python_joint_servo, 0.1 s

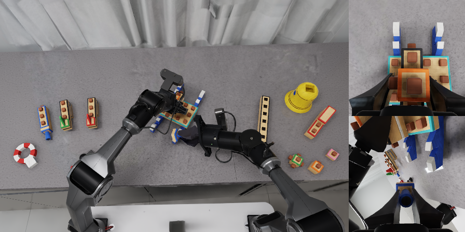R joints 21 79 -49 79 47 12, 278 -25 127, 28 85 -45, -51 -27 -82, 16. L joints -35 112 -105 2 55 -6, 426 4 80, 44 -27 -86, -51 -86 1, 42. Camera -6 -8 888, 42 1 -91, -2 -100 -2
right.servo_j([0.360, 1.379, -0.862, 1.377, 0.816, 0.213])
right.gripper.move(0.016)
left.servo_j([-0.611, 1.951, -1.825, 0.042, 0.959, -0.106])
left.gripper.move(0.042)

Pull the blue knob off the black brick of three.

right.gripper.move(0.000)
left.servo_j([-0.619, 1.964, -1.763, 0.059, 0.959, -0.124])
left.gripper.move(0.000)
